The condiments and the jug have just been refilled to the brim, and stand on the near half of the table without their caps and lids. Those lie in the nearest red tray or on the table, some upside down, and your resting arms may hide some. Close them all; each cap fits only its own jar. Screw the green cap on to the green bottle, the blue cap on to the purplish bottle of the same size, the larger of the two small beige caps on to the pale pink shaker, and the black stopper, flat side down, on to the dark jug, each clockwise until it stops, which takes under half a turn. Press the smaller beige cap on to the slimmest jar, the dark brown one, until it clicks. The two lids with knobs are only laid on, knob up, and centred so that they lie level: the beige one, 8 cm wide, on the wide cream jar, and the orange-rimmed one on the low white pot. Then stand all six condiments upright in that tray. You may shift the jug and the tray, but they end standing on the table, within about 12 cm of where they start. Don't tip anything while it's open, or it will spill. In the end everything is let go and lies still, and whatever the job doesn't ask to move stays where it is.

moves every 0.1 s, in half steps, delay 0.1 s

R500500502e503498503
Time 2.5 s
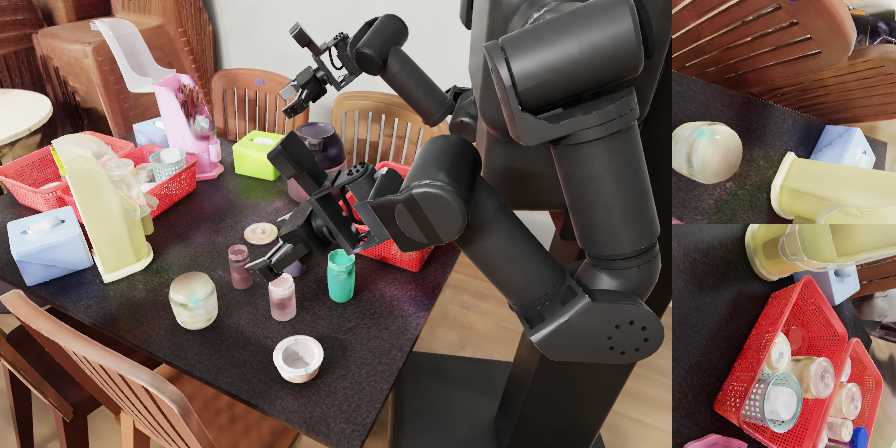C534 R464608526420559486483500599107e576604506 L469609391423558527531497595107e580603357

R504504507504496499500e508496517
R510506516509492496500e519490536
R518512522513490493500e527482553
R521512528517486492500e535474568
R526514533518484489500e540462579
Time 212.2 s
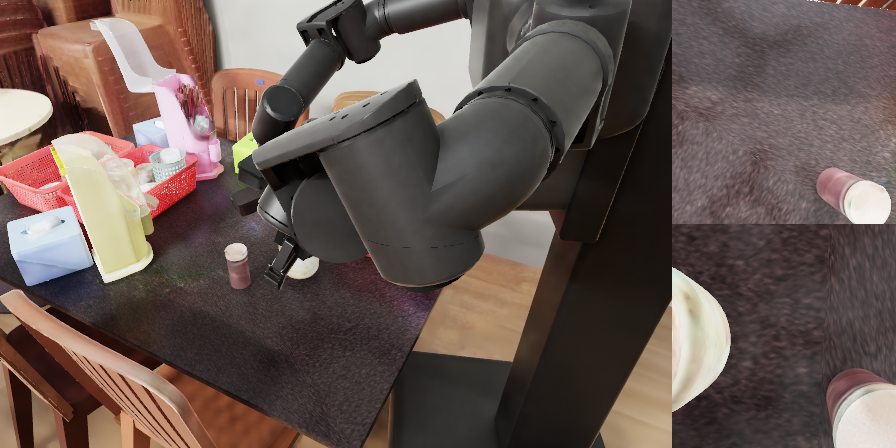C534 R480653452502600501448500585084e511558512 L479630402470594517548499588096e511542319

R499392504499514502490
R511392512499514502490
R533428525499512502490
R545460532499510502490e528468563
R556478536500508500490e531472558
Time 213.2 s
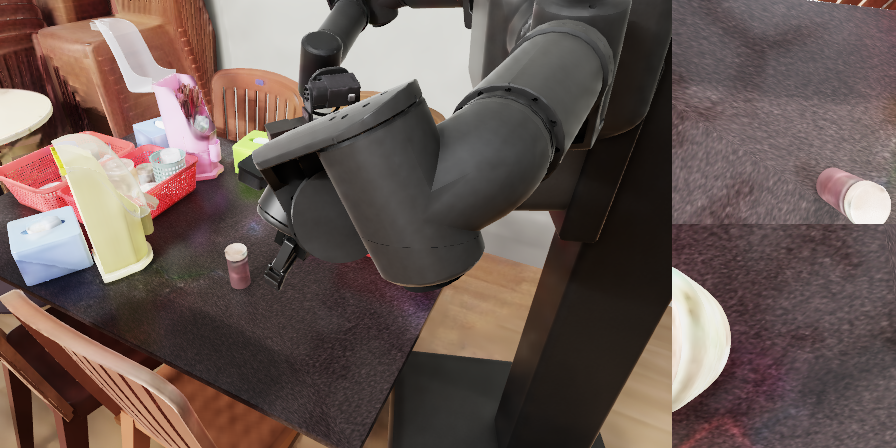C534 R500629466501600501467500594084e525546539 L479630402470594517548499588096e511542319

R561498539498506499490e546478544
R557498542500508500490
R557500540500508500490
R556500534500506500490
R538500522
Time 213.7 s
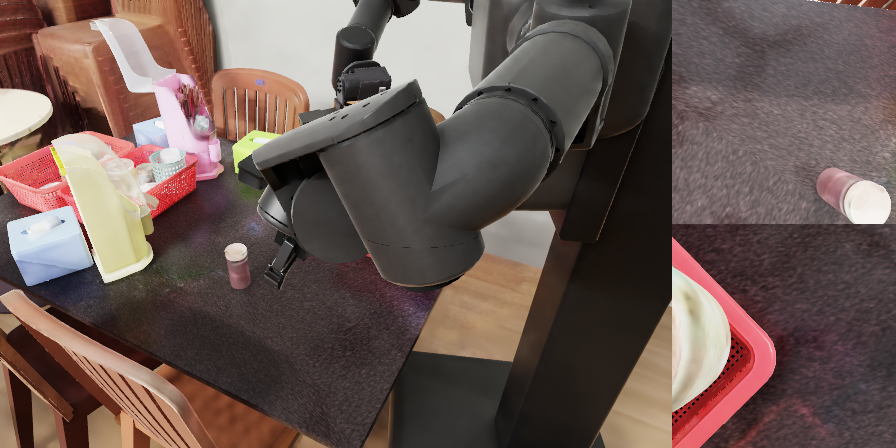C534 R514629475501600500472500596084e536544548 L479630402470594517548499588096e511542319

R526514514500506500490
R517524510500506500490e510496506
R518524508500506498490e505496505
R510518508
R508514506
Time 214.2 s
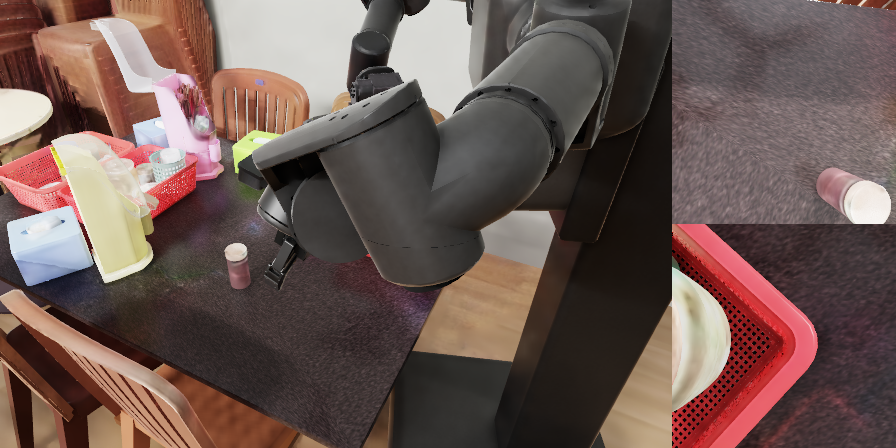C534 R520634479501600500477500597084e541545552 L479630402470594517548499588096e511542319

R508512506500502500490
R505510505
R505510503500504500490
R505510503
R507510504
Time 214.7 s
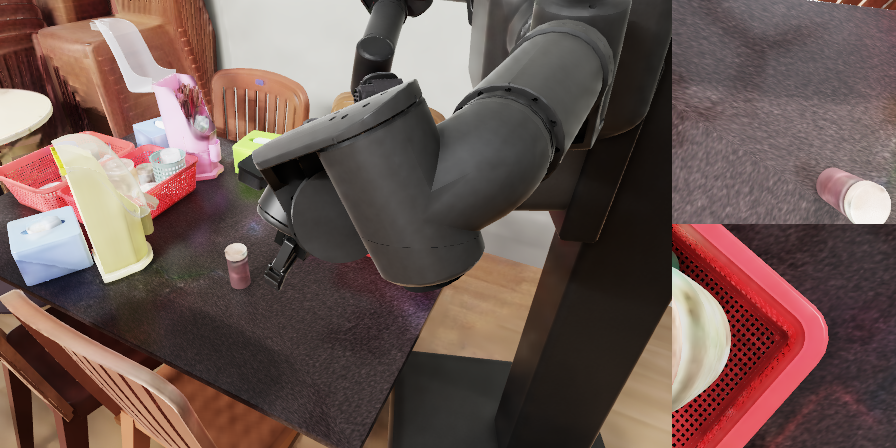C534 R521637480501600500479500598084e543546552 L479630402470594517548499588096e511542319

R505506503
hold
hold
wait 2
R500522500
R500544500498502500490
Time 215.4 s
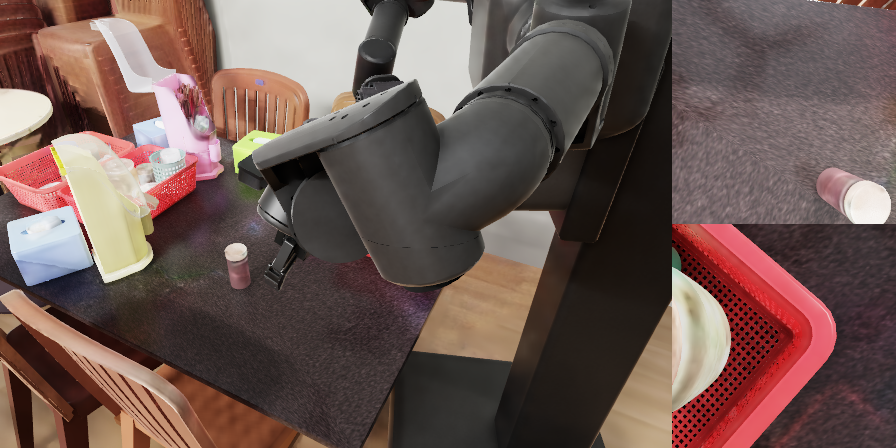C534 R521639480500600500479500598084e543547552 L479630402470594517548499588096e511542319

R504556501
R504554501
R504546501
R504530501
R504522499
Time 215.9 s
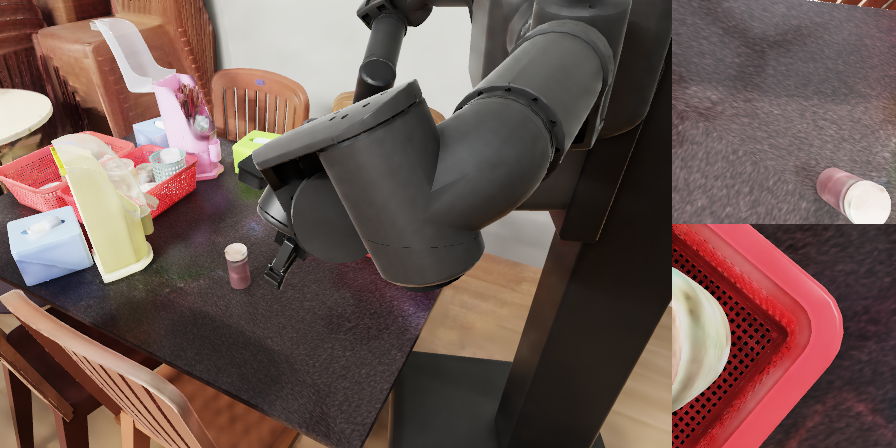C534 R522650480501600499480501598084e542552550 L479630402470594517548499588096e511542319

R501522498
R502522500
R502518500
R502510500
R502508500
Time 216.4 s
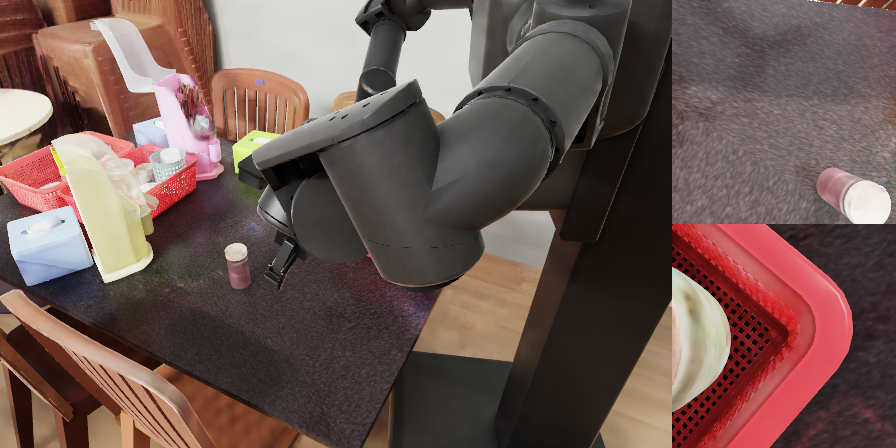C534 R522655480501600499480501598084e541554549 L479630402470594517548499588096e511542319

R500512500
R500514500
R500514500
R500508498
R501504498500500498514
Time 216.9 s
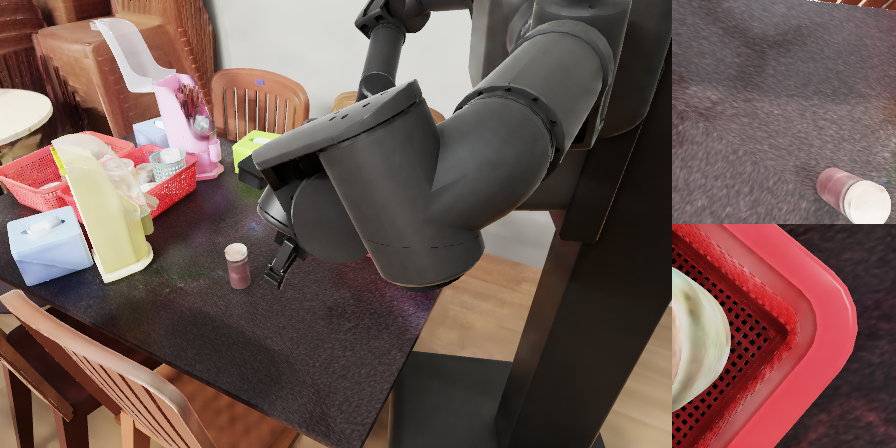C534 R522657480501600499480501598084e541555548 L479630402470594517548499588096e511542319

R502502500500500498512
R500500500500500500509
hold
hold
hold
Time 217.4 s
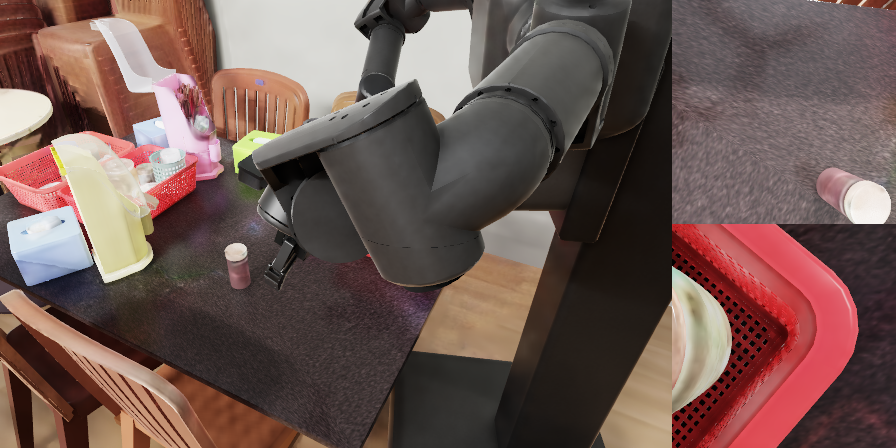C534 R522657480501600499480501598095e540554548 L479630402470594517548499588096e511542319

R500474500
R500448500
R472446486499498504500
R447458476498496507500
R449470477498496507500
R445482478498496509492
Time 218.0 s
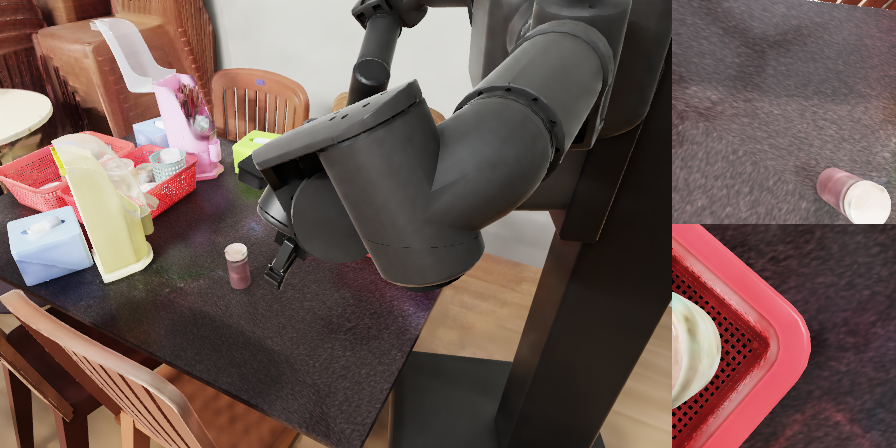C534 R516647477498600498478501598095e537551548 L479630402470594517548499588096e511542319

R438492472498496509492
R430492468498496509494
R456494480499498506500
R456494480498498507494
R442496473498496509494
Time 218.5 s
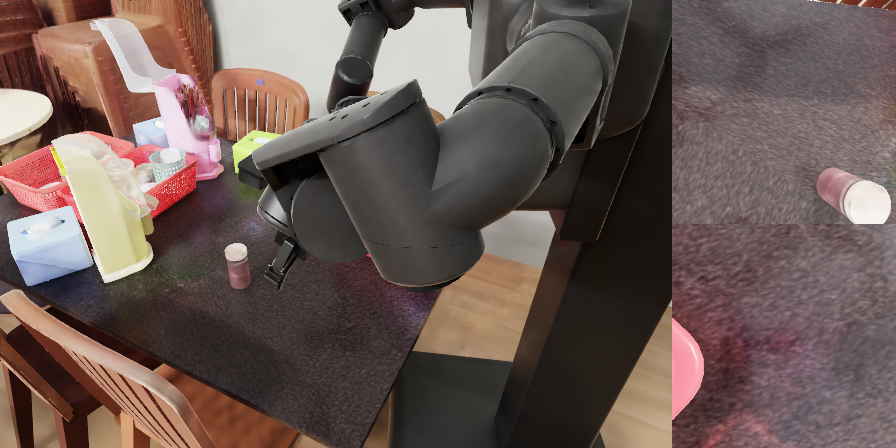C534 R503646471493600497475502597086e530550542 L479630402470594517548499588096e511542319

R428492468497494511495
R456494480498496507500e472488478
R455494482499498506494e472486478
R442494475499496506495
R431492470498496509500
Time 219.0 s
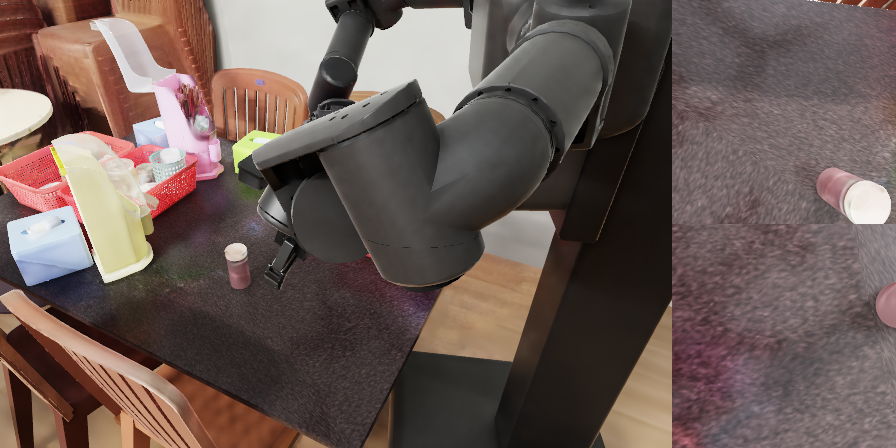C534 R489644464486599494471501596078e523549536 L479630402470594517548499588096e511542319

R456494480498498507500
R456494480498498507494
R444494474498496507494
R430490468498494511500
R454494480499498506500
